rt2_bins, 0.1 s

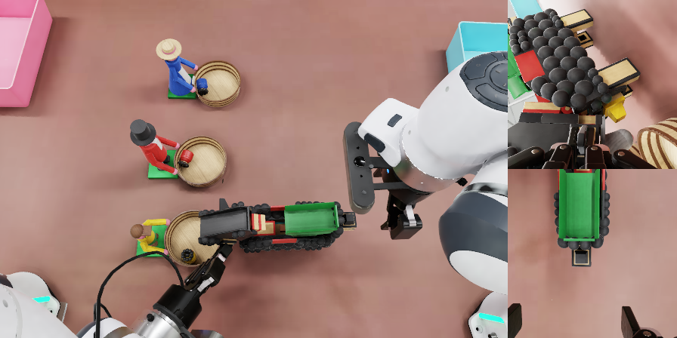R 188 -200 267, -1 1 -100, 100 6 0, 88. L 119 82 109, 79 -51 -33, -3 50 -86, 6. Camera -4 -1 896, 36 3 -93, 3 -100 -2

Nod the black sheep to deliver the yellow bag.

0 128 128 128 128 128 128 0 128 127 130 140 129 127 255
